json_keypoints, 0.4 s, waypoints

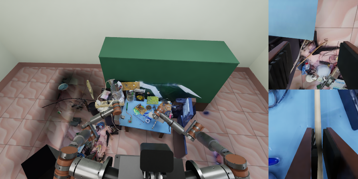R 511 -129 43, 40 -20 -89, -46 -89 0, 8. L 443 238 108, 0 -1 -100, -100 3 0, 44. Camera -93 63 1229, 63 4 -78, 5 -100 -1
{"right": {"points": [462.3, -104.2, 150.0, 516.9, -116.3, 42.9, 504.3, -140.9, 42.9]}, "left": {"points": [442.9, 238.8, 228.1, 410.4, 238.9, 108.2, 474.7, 237.3, 108.0]}}

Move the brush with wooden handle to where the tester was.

{"right": {"points": [463.6, -106.4, 128.6, 520.7, -113.0, 21.2, 501.7, -149.9, 21.4]}, "left": {"points": [442.9, 238.7, 228.1, 410.3, 238.9, 108.2, 474.7, 237.2, 108.0]}}
